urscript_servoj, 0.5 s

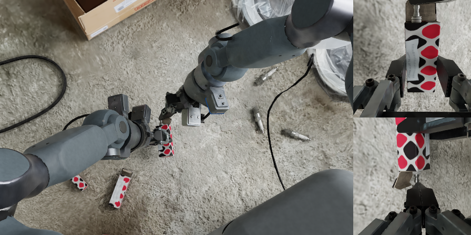R joints 1 72 -110 64 -13 18 8, 377 1 46, -1 62 -79, 31 75 59, 0. L joints -5 -69 106 -74 -130 22 -3, 318 23 50, -16 -38 -91, -34 -84 42, 33. Camera 140 84 1476, 15 -8 -99, -48 -88 0
servoj([0.0252, 1.2480, -1.9151, 1.1106, -0.2321, 0.3119, 0.1453]) # right
rq_move(255) # right
servoj([-0.0905, -1.2125, 1.8467, -1.2951, -2.2625, 0.3826, -0.0528]) # left
rq_move(171) # left

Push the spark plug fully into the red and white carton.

servoj([0.0065, 1.2267, -1.8790, 1.1418, -0.2632, 0.2893, 0.1172]) # right
rq_move(183) # left
